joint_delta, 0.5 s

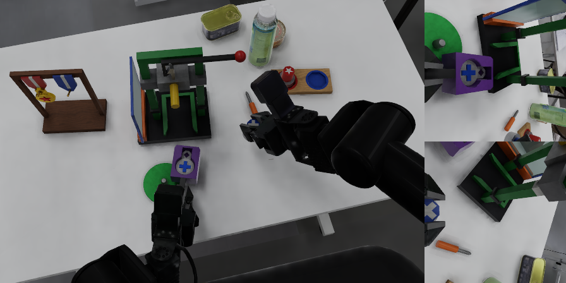R joints -24 -35 41 -100 -47 50 -9, 496 -111 103, 55 37 -75, 56 -83 0, 26. L joints -13 36 -66 -101 48 8 43, 386 58 51, 79 -22 -57, -27 -96 0, 12. Camera 136 32 900, 39 -6 -92, -16 -99 0

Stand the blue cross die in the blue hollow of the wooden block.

R509499456550488481481474 L500500500500500500500488
